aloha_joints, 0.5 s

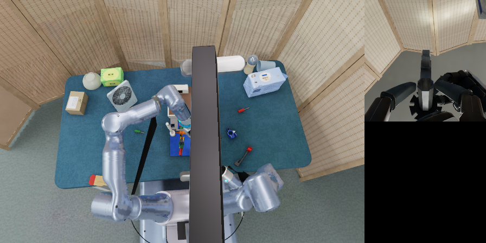R joints 19 -119 -10 -52 58 -106 42, 264 -129 225, 81 -29 51, 26 96 14, 24, tips 3 75 131, 5 123 138, -7 87 84, -25 86 81, -44 91 80. L joints -102 -75 -46 -68 59 -72 241, 276 -136 300, -38 -91 -18, 19 11 -97, 6, tips -1 77 133, 1 109 139, 11 83 87, 29 84 82, 48 90 80. Camera -38 22 1253, 37 -2 -93, -8 -100 -1
[-1.774, -1.314, -0.806, -1.185, 1.029, -1.260, 4.213, 0.06, -0.001, 0.077, 0.133, 0.001, 0.109, 0.139, 0.011, 0.083, 0.087, 0.029, 0.084, 0.082, 0.048, 0.090, 0.080, 0.330, -2.076, -0.169, -0.905, 1.004, -1.842, 0.726, 0.25, 0.003, 0.075, 0.131, 0.005, 0.123, 0.138, -0.007, 0.087, 0.084, -0.025, 0.086, 0.081, -0.044, 0.091, 0.080]

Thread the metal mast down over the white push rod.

[-1.765, -1.246, -0.852, -1.018, 0.959, -1.422, 4.339, 0.00, -0.001, 0.077, 0.133, 0.001, 0.109, 0.139, 0.011, 0.083, 0.087, 0.029, 0.084, 0.082, 0.048, 0.090, 0.080, 0.269, -2.061, -0.228, -0.846, 1.018, -1.915, 0.977, 0.30, 0.003, 0.076, 0.130, 0.005, 0.123, 0.138, -0.007, 0.087, 0.084, -0.025, 0.086, 0.081, -0.044, 0.091, 0.080]
